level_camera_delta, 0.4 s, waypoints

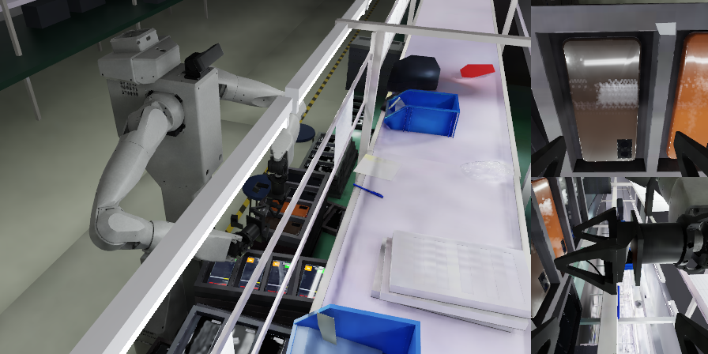R 4 1126 1383, 53 0 85, 0 -100 0, 89. L 52 1187 1506, 2 100 1, 35 -1 94, 84. Camera 1603, 0 56 83, 100 0 0

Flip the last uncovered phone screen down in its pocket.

R500501499500500500501 L501468511497500499501
